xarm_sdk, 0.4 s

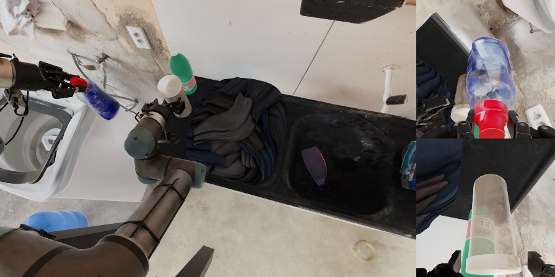R 700 -95 234, 75 19 -63, -26 96 -2, 87. L 619 137 407, 44 -31 -84, 60 80 2, 46. Camera 389 -446 960, 26 20 -94, 28 -95 -13
right.set_servo_cartesian([699.8, -95.5, 234.1, -178.2, 50.6, -163.4])
right.set_gripper_position(847)
left.set_servo_cartesian([618.5, 136.6, 406.8, 178.9, 32.6, 142.3])
left.set_gripper_position(442)

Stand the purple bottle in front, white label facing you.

right.set_servo_cartesian([695.6, -221.0, 255.9, -186.5, 47.3, -183.0])
right.set_gripper_position(850)
left.set_servo_cartesian([618.6, 136.6, 406.8, 178.9, 32.6, 142.3])
left.set_gripper_position(50)
